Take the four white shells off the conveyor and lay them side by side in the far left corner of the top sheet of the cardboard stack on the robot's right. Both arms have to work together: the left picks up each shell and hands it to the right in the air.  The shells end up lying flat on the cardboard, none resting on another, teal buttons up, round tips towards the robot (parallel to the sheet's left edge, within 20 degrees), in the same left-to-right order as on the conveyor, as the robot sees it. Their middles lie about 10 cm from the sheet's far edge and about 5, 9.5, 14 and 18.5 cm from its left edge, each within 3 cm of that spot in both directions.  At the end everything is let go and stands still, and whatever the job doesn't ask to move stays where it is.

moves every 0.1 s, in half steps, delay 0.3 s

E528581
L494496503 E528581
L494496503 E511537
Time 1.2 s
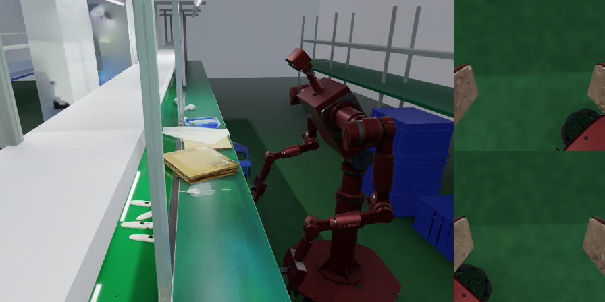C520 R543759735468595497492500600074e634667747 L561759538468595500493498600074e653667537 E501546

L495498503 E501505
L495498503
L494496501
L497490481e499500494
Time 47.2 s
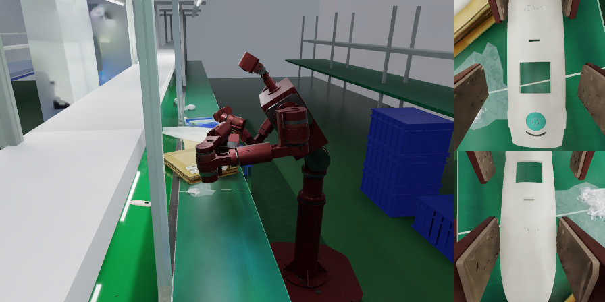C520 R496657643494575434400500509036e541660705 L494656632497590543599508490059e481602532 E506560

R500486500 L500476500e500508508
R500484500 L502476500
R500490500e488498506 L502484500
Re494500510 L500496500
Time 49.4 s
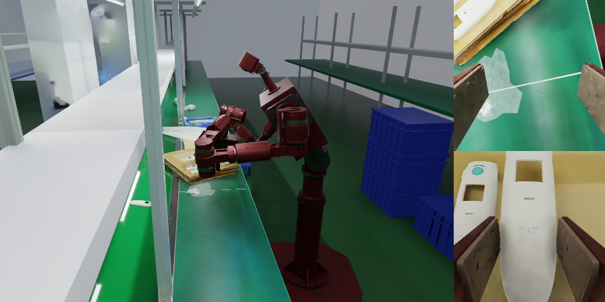C520 R458668689443575466447499585036e548666720 L494648632497590542599508490059e480598534 E506560

L370582484490428484500e496478506
L341590463492418488500e496476504
L317588439494412494500e496474506
L305578415494412502500e498476508
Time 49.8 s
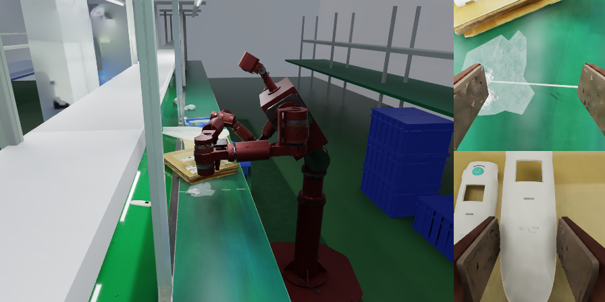C520 R458668689443575466447499585036e548666720 L478660632494593536597497525059e479595535 E506560

L308558397498416508500e498478508
L320536387500424514500e498480504
L344516391502438516500e498484504
L381502412502456516500e498488502
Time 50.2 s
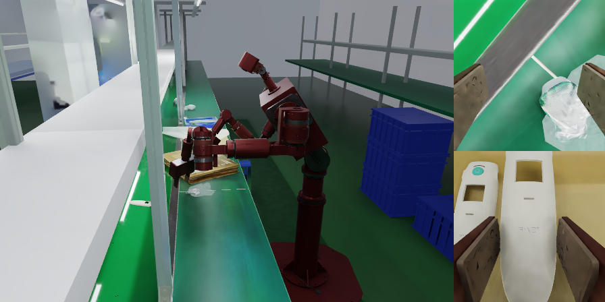C520 R458668689443575466447499585036e548666720 L439678617477595522561497579059e479590536 E506560

L433496447502476510500e500494500
L474498480500492504500e500498500
L494500496
hold
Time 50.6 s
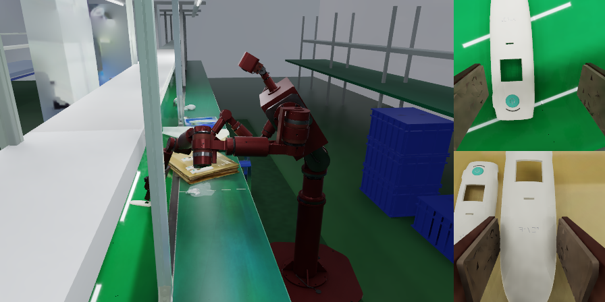C520 R458668689443575466447499585036e548666720 L410681597460591510524500597059e478587537 E506560

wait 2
R500510500 L502510498
R498518498 L502520496502498500500
R498520498 L502524494
R500520500 L502524494
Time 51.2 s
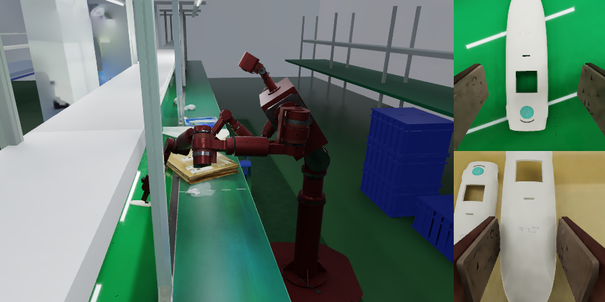C520 R457668689443575466447499585036e548666720 L407681595459591509522501598059e478587537 E506560

R500518500 L502520498
R500516500 L500520498
R500512500 L500514498
R500508500 L500508500
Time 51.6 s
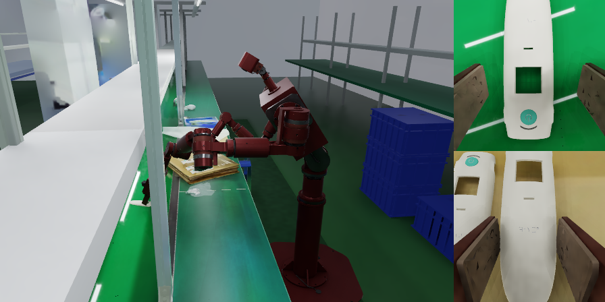C520 R457672689443575466447498585036e550666720 L408685595459591509522500598059e478590537 E506560

R500504500500500500514 L500504502500500500460
R500502500500500500510e504500490 L500502500500500498460
Re504500490 L500500500500500498464
L500500500500500500464
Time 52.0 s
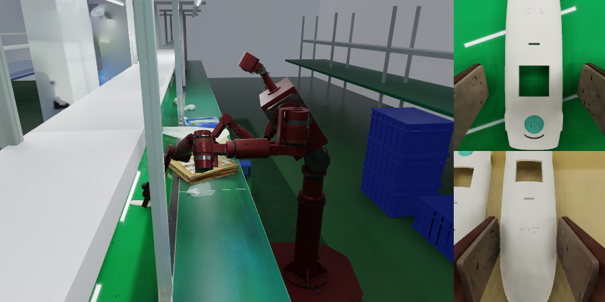C520 R457674689443575466447498585038e552667720 L408688594459591509521500598048e478591537 E506560

L500500500500500500464
hold
hold
R500496500 L500496500
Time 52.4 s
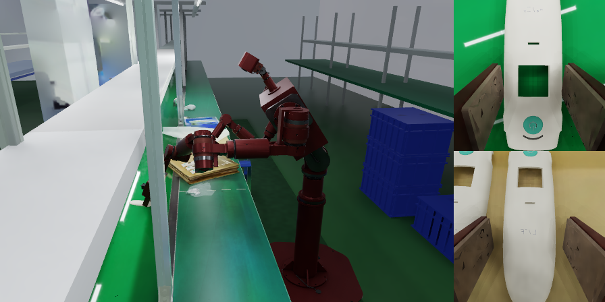C520 R457674689443575465447498584046e552667719 L407688594459591509521500598037e478591537 E506560

R500490500 L500492500
R500482500 L500486500
R500476500 L500480500
R500474500 L500478500
R500474500 L500478500
R500476500500500500511 L500480500
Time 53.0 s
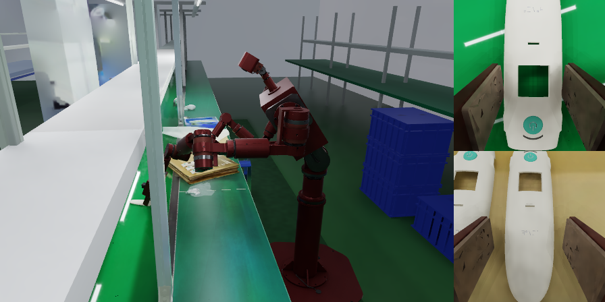C520 R457672689444575465446498584045e551666719 L408686594459591509521500598037e478590537 E506560

R500474500500500500511 L498480498
R498474500 L498478498
R498474500 L500478500
R500484500 L500488500
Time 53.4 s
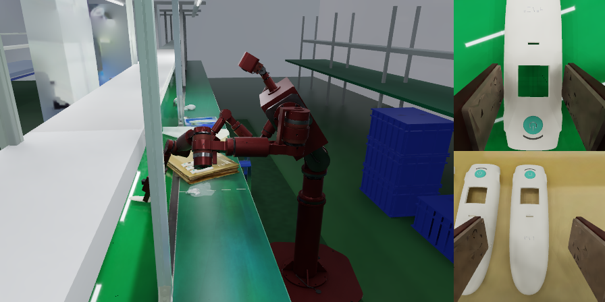C520 R458667689444575465446499584055e547665718 L408682594459591509521500598037e478588536 E506560

R500494500
hold
hold
L506496516500506502490e500494504
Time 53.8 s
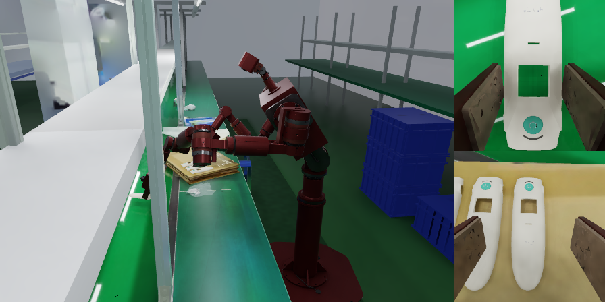C520 R457662689443575465446498584056e543664718 L408679594459591509521500598037e478585535 E506560

L525484558502524504490e500480514
L556468605502546506490e500460526
L592462638502564506490e501444538
L627458650500578506490e505430548
L661466637500584506490e511424552
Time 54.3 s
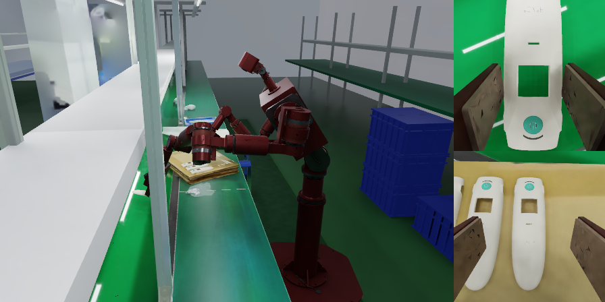C520 R457662689444575465446498584056e543664718 L412677602459590515534500594037e479582537 E506560

L688476614498588504490e519418554
L699488576494584502490e525420556
L697498538494576500490e529424553
L680504505494566496490e531434545
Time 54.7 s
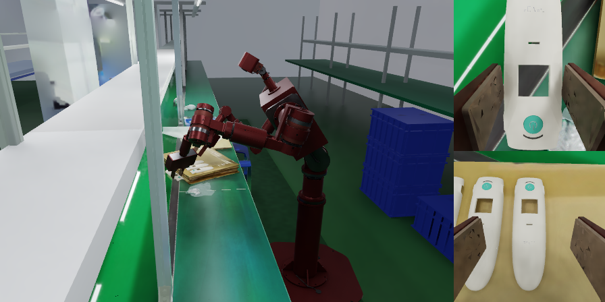C520 R457662689444575465446499584056e543664718 L442669632472589537581501558037e480568546 E506560

L646504483492554496490e529446539
L610506476494538496490e523460528
L562504483496522498490e516476518
L522500492498508498490e506492506
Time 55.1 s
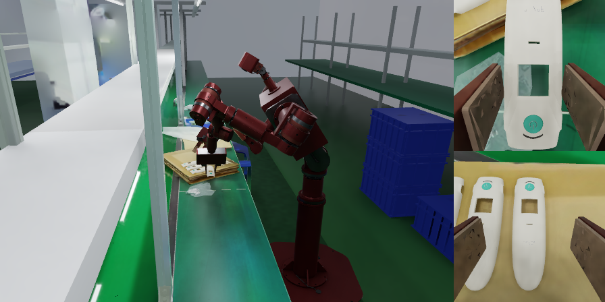C520 R457662689444575465446499584056e543664718 L483669639496590542600502507037e485553557 E506560

L504500498
hold
hold
hold
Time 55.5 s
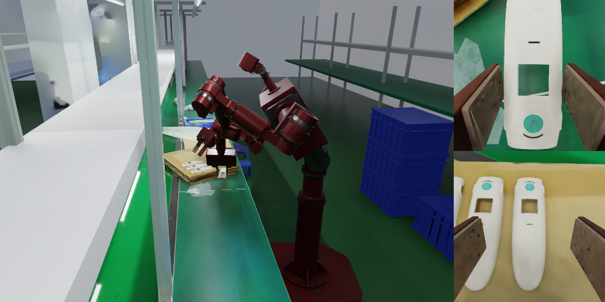C520 R457662689444575465446499584056e543664718 L494670636503592540600500493037e488548560 E506560

R512502476500490500500e502500494
R549502417500460496500e500496480
R597498358500426494500e497490466
R635490334498408496500e499488458
R651480347496402500500e499488456
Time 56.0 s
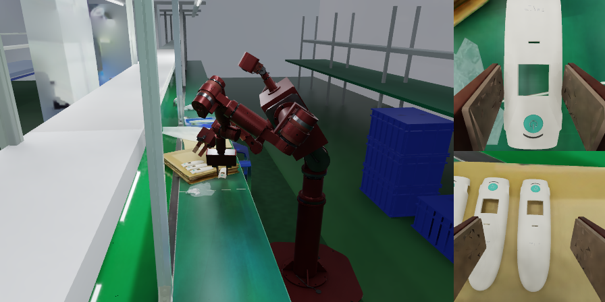C520 R460662684447575461440498580056e543663716 L494669636503592540600499493037e488548560 E506560

R634478390496416502500e499488462
R587484439496448502500e498492476
R536492477498480500500e500496490
R506498496
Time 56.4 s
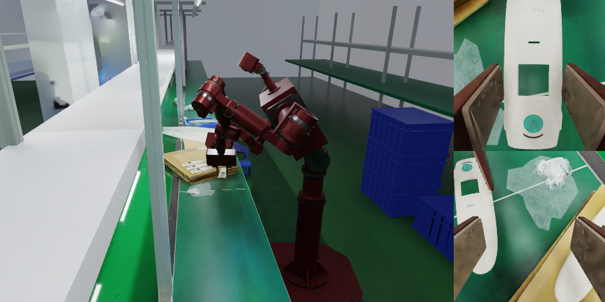C520 R488660653483575436403500526056e543661709 L494669636503592540600499493037e488548560 E506560

hold
hold
hold
L500488502
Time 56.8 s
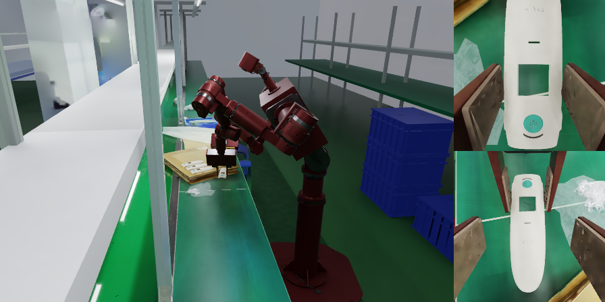C520 R496659647494574434400500510056e543660706 L494669636503592540600499493037e488548560 E506560

L498476502
L498472502
L498472502500500498490
L500474500
L500474500
Re494502514 L498472502e494506472
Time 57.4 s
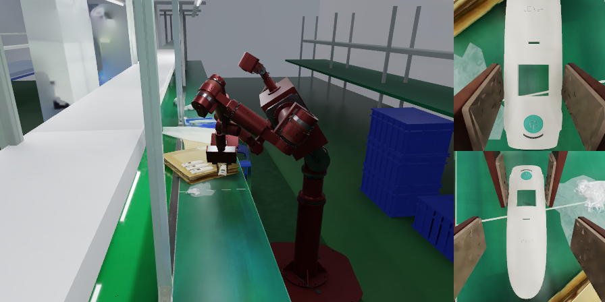C520 R496659647494574434400500510056e543660706 L494665637504592540600500492037e489547558 E506560

Re494504514 L500474502e494506474
L500486498
L500494498
hold
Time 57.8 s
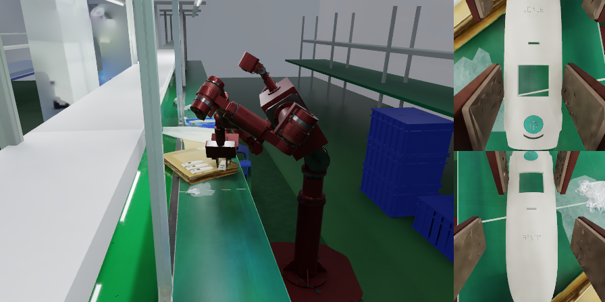C520 R496659647494575434400500509056e542660707 L494659637504592540600499492037e488547552 E506560

R500500500500500500460
R500500500500500500460
R500500498500500500464
R500500500500500500464
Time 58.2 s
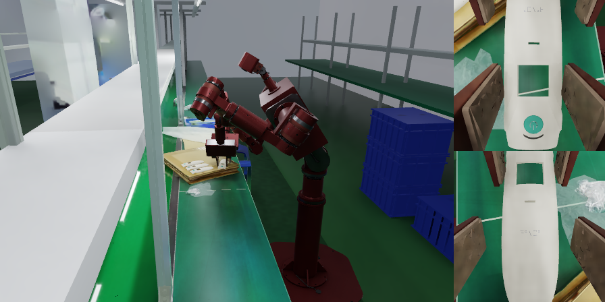C520 R496659647494575434400500509046e542661707 L494658637504592540600499492037e487548551 E506560

R500500500500500500464
R500494500 L500490500500502498522
R500488500 L500480502500502498522
R500486500 L500476500500500500513e504490490
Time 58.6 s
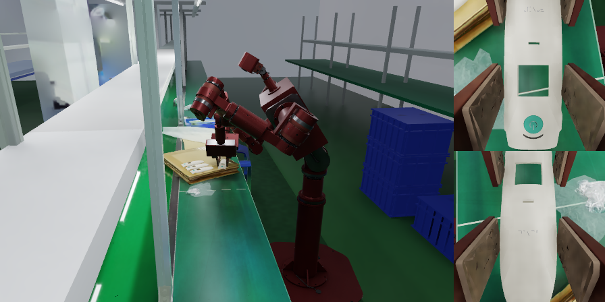C520 R496659647494575434400500509036e542660707 L494658637504592540600499492037e487548551 E506560

R500486500 L500474500
R500486500 L500474500
R500486500 L500474500
R500486498 L500474500
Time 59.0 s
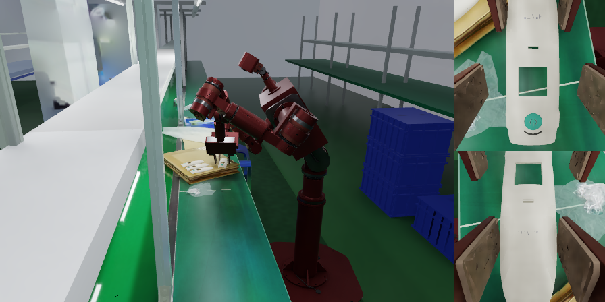C520 R496656647494575434400500509036e541660707 L495654637505592540600498491059e487547549 E506560

R500486498 L500474500
R500492500e490498506 L500484500
Re494500510
hold
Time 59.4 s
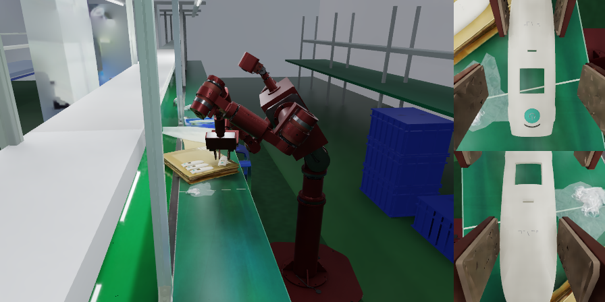C520 R496653647494575434400500509036e539658706 L495648637505592540600498491059e488546546 E506560

hold
hold
R466504515498516500490e502504506
R383522566494556498490e508510522
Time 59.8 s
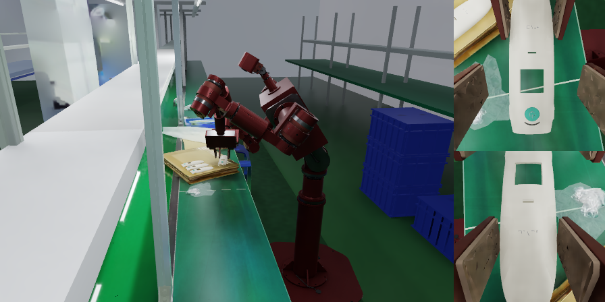C520 R496653647494575434400501509036e538658707 L495647637505591540600498491059e489545546 E506560

R309546647494596496490e515518540
R292568726498614496490e519520550
R335572751504602498490e519518546
R408552686508568500490e513512532
R470522577504526500490e506506514
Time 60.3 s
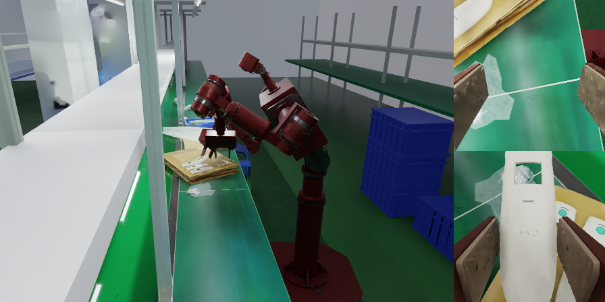C520 R467659669463573442418503557036e539660712 L495647637505591540600498491059e489545545 E506560

R496506514
hold
hold
hold
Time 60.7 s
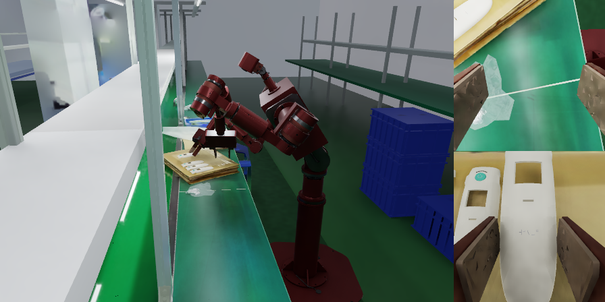C520 R450667700443574464447501585036e542663718 L495647637505591540600498491059e489545546 E506560

R500508500
R502516500502500498490
R502520500
R500520500
R500518500
R500516500
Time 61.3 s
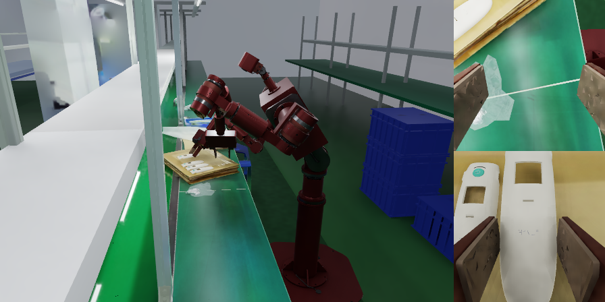C520 R450669700444575464447501585036e543663718 L495647637505591540600498491059e488545546 E506560

R500512500
R502508500
R502504500500500500514e502504510
R500502500500500500510e500502510
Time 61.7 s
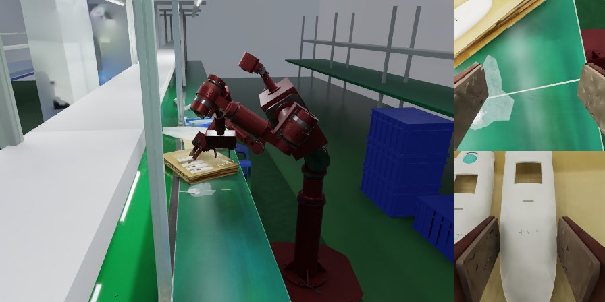C520 R450673700444575465447501585036e545664718 L495647637505591540600498491059e488545546 E506560

hold
hold
hold
hold
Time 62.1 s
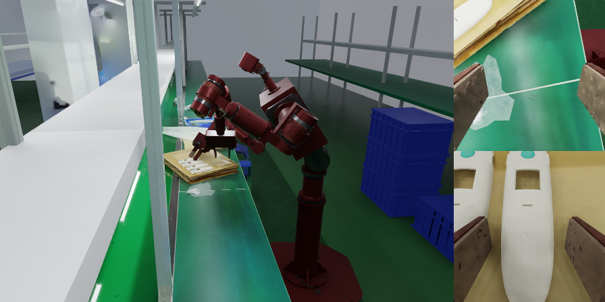C520 R450674700444575465447501585048e546665719 L495647637505591540600498491059e488545546 E506560

hold
R500494500
R500490500
R500482500
R500476500
R500476500
R500476500
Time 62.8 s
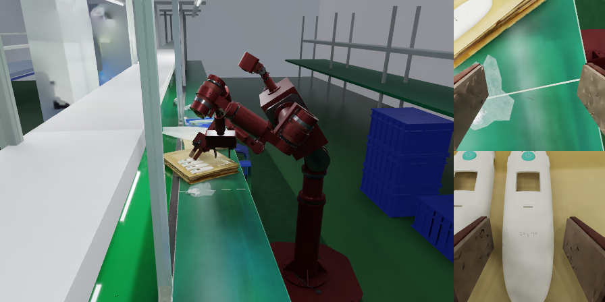C520 R450673700444575464447501585046e545664719 L495647637505591540600498491059e488545546 E506560

R498474500500500500510
R498474500500500500510
R500474500
R500474500
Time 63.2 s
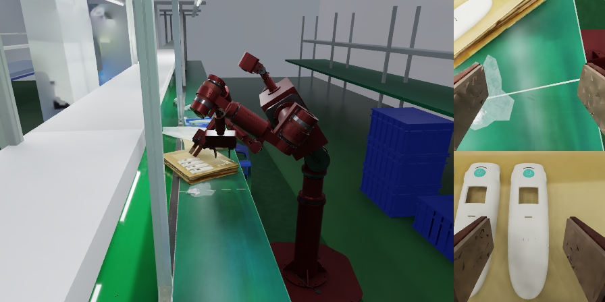C520 R450668700444575464447501585049e542663719 L495647637505591540600498491059e488545546 E506560

R500484498
R500496500
hold
hold
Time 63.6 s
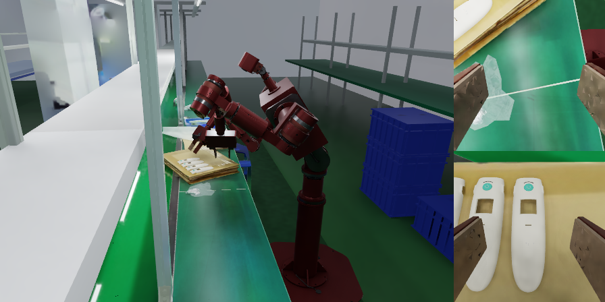C520 R450662700444575464447501585056e538661719 L495647637505591540600498491059e488545546 E506560

hold
hold
hold
hold
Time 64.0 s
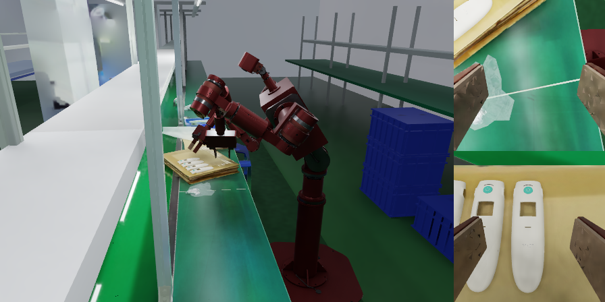C520 R450662700444575465447500585056e538661719 L495647637505591540600498491059e488545546 E506560

hold
hold
hold
hold
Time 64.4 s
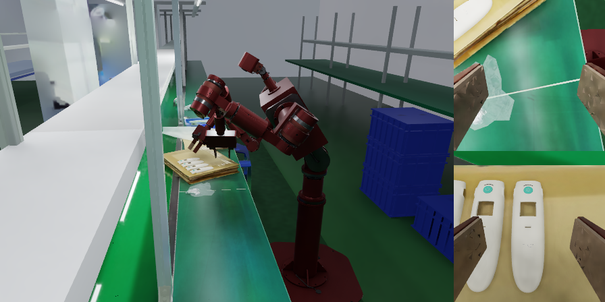C520 R450662700444575464447500585056e538661719 L495647637505591540600498491059e488545546 E506560

hold
hold
hold
hold
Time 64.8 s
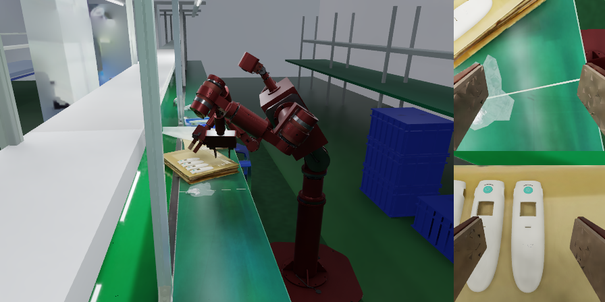C520 R450662700444575464447500585056e538661719 L495647637505591540600498491059e488545546 E506560

done
